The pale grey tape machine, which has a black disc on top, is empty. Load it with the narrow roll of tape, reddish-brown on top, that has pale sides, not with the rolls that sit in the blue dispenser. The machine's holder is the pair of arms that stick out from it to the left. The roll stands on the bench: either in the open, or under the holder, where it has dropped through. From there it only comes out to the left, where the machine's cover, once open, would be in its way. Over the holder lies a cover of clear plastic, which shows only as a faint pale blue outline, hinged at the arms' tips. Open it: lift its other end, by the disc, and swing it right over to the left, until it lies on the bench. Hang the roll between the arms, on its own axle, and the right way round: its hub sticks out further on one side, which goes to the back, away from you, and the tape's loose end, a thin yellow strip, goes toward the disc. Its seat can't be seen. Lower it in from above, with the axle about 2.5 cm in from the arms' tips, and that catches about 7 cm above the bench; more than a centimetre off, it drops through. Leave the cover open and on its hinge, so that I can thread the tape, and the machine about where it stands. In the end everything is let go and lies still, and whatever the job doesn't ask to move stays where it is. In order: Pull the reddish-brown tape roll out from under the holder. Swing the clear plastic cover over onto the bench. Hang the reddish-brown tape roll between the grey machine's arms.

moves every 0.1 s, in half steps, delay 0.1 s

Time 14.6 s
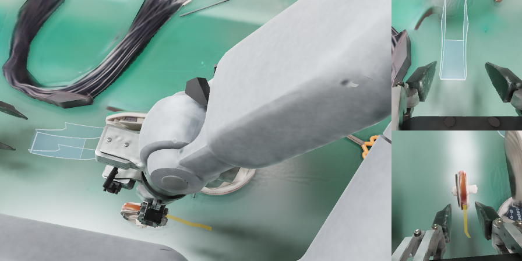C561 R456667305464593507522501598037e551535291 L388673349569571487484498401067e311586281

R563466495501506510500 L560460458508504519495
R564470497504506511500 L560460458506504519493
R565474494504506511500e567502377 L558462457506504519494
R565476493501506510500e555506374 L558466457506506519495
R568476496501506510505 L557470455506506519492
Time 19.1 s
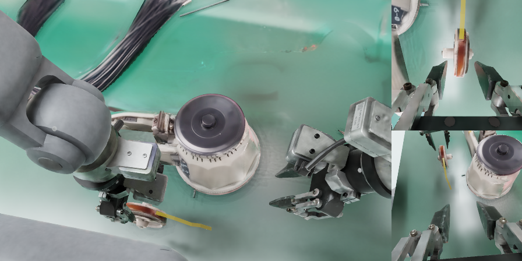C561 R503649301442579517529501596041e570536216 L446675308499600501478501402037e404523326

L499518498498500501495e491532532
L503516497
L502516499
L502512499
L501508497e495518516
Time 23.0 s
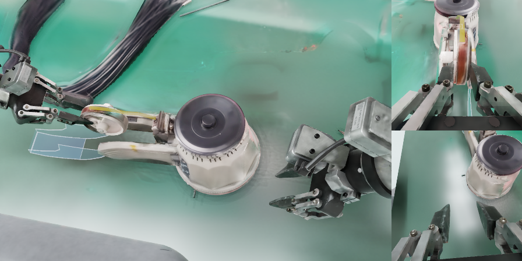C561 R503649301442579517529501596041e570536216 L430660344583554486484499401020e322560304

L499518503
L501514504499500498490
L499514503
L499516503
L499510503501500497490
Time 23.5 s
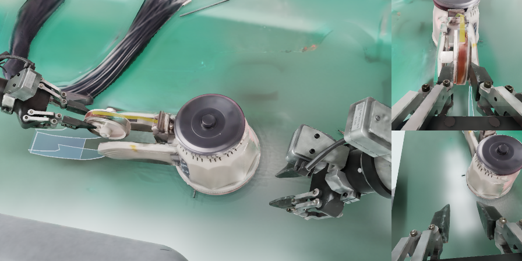C561 R503649301442579517529501596041e570536216 L430664345584553485484499401020e323561306

hold
hold
hold
hold
L496504501
L494510502
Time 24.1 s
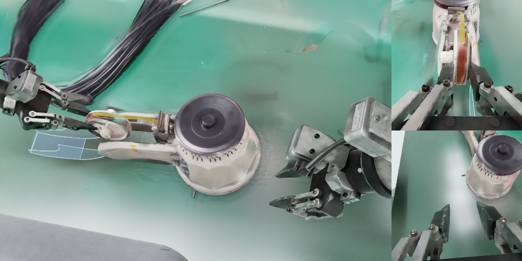C561 R503649301442579517529501596041e570536216 L430664345584552486483499401020e323562307

L494510500
L496512499
L498514501
L498512501
L500510500e495514497
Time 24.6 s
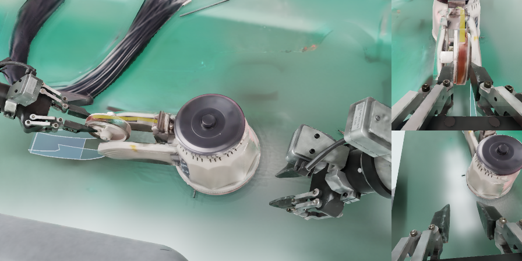C561 R503649301442579517529501596041e570536216 L429667345584552486484499401020e323563308

L500514500e495516497
L499512498
L500512500
L500512500
L498512501
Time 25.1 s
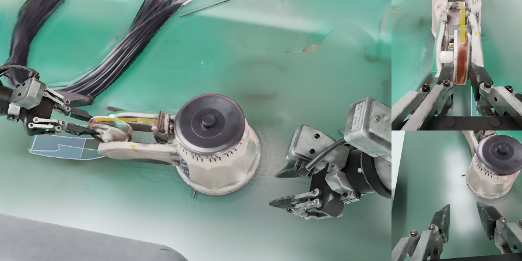C561 R503649301442579517529501596041e570536216 L429670345584552486484499401020e323566309

L500512500
L500514500e496514501
L500512500e494516495
L500512500
L500512500
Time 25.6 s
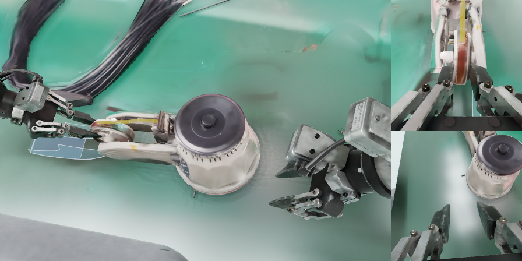C561 R503649301442579517529501596041e570536216 L429673345584552486484499401020e323568310

L500512500
L500512500
L500514500
L498514501e495514497
L500500500
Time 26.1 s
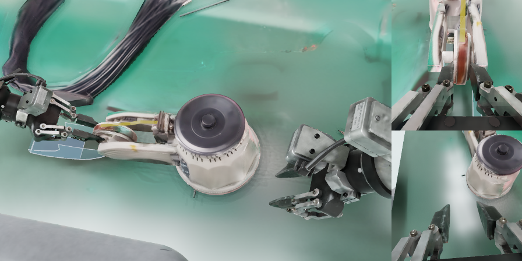C561 R503649301442579517529501596041e570536216 L430675345584552485483500401020e324569311

L500500500
hold
hold
hold
L498502501500500500514
L498502501500500500512
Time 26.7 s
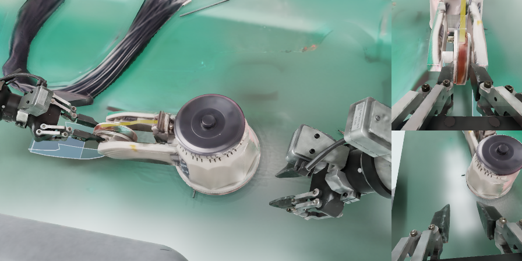C561 R503649301442579517529501596041e570536216 L430675345584552486483499401021e323570310

L500502500500500500510
hold
hold
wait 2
L482488503
L462476505
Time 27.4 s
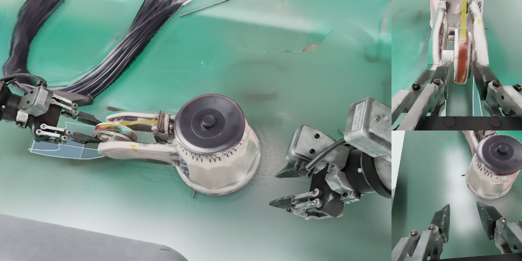C561 R503649301442579517529501596041e570536216 L428675344584552485483499402030e322571307

L447464512
L445454517
L438438521
L431426521
L460450519
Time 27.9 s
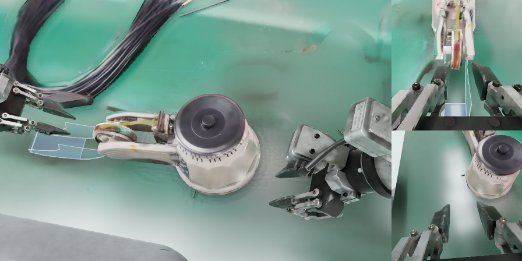C561 R503649301442579517529501596041e570536216 L413662346584552484482498402030e314575293

L492480515
hold
hold
hold
hold
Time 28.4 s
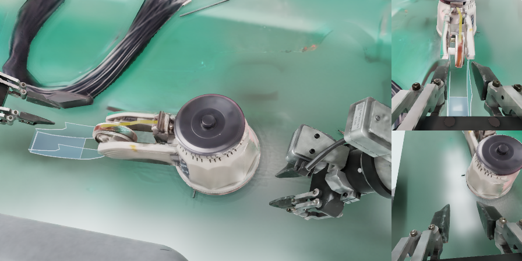C561 R503649301442579517529501596041e570536216 L412660348584552486483500401030e312579287

hold
hold
hold
hold
hold
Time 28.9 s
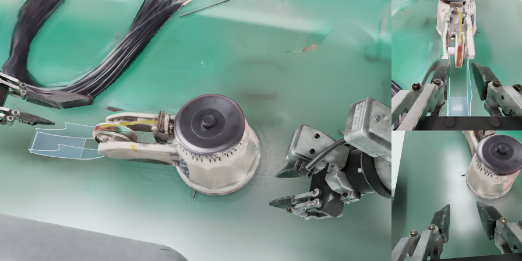C561 R503649301442579517529501596041e570536216 L412660348584552486483500401030e312579287

hold
hold
hold
hold
hold
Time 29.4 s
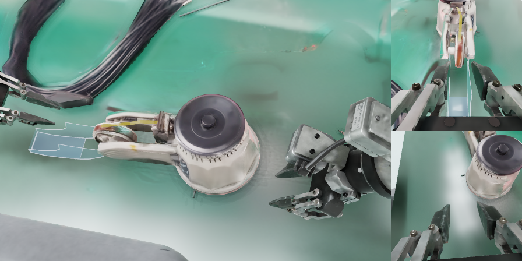C561 R503649301442579517529501596041e570536216 L412660348584552486483499401030e312579287

done
